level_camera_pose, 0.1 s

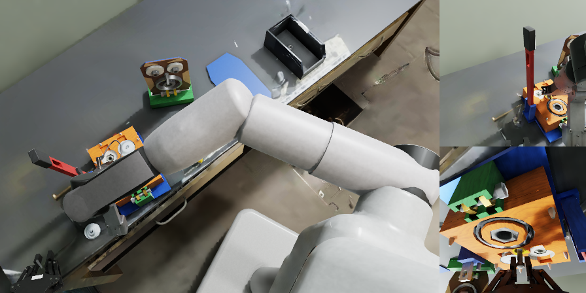R -262 877 250, -6 85 52, -100 -1 -10, 11. L -355 734 6, -16 50 85, 98 0 19, 18. Camera 965, 0 95 32, 100 0 0
R435719313494585552400499490011 L411684252484550585598500519018

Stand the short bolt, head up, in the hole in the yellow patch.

R435720312494585552400499490000
